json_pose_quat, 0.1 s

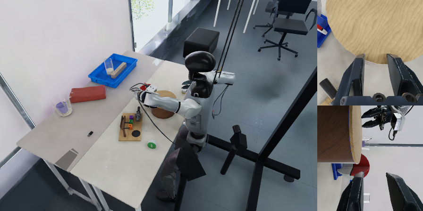R 129 -195 137, 72 70 -2, 1 1 100, 25. L 257 -1 114, -22 -58 -78, -94 33 2, 25. Camera -102 813 966, 26 -66 -70, -93 -38 1
{"right": {"position": [0.129, -0.195, 0.137], "rotation": [0.273, 0.278, 0.656, 0.646], "gripper": 0.025}, "left": {"position": [0.257, -0.001, 0.114], "rotation": [0.274, 0.549, -0.768, 0.183], "gripper": 0.025}}

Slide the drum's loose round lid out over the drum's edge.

{"right": {"rotation": [0.273, 0.279, 0.656, 0.646], "gripper": 0.026}, "left": {"position": [0.257, 0.001, 0.113], "rotation": [0.272, 0.549, -0.769, 0.181], "gripper": 0.026}}
